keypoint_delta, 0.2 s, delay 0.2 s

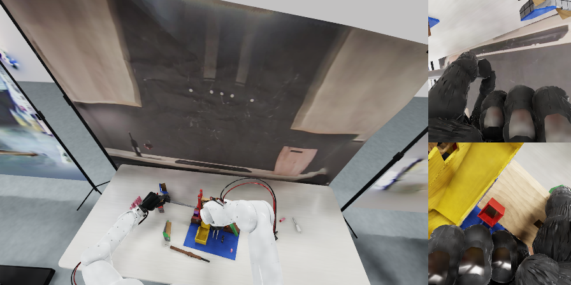R 50 1138 544, 32 41 85, 10 -91 40, 46, tips -13 -111 187, -15 -174 186, -4 -125 121, 9 -127 110, 20 -126 101. L -286 1138 630, 78 60 20, 22 -55 81, 17, tips 6 125 183, 0 162 182, 1 125 124, 13 124 111, 23 124 101. Camera 1274, 1 71 71, 100 -1 0

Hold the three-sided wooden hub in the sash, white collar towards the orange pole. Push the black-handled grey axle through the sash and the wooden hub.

R500500499504459519494543482t500499500i500500500l500500500 L512500497497509486504490513t500500500i500500500l500500500
